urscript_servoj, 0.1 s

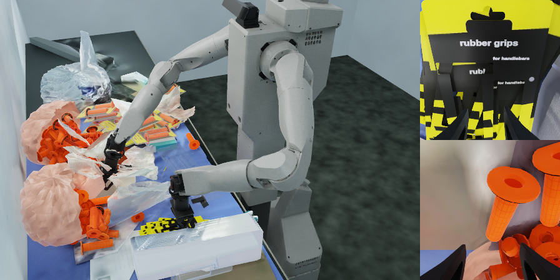R joints -59 -24 86 64 61 29 47, 718 -53 96, 35 6 -94, 3 100 8, 52. L joints 55 61 -92 -101 -47 -36 55, 463 285 95, 0 1 -100, -3 100 1, 35. Torso joints -170. Base. Head 0 66. Camera 759 1454 1316, -27 -78 -56, -94 33 0
servoj([-1.0331, -0.4185, 1.4925, 1.1221, 1.0636, 0.5128, 0.8229]) # right
rq_move(107) # right
servoj([0.9682, 1.0662, -1.5998, -1.7698, -0.8268, -0.6231, 0.9677]) # left
rq_move(156) # left
set_torso([-0.170])
set_base([0.000, 0.000, 0.0000])
set_head([0.0000, 1.1528])

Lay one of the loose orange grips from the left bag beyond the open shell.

servoj([-1.0320, -0.3491, 1.4708, 1.0247, 1.0210, 0.4999, 0.8638]) # right
rq_move(105) # right
servoj([0.9640, 1.0628, -1.6012, -1.7625, -0.8353, -0.6223, 0.9594]) # left
rq_move(157) # left
set_base([0.000, 0.000, 0.0002])
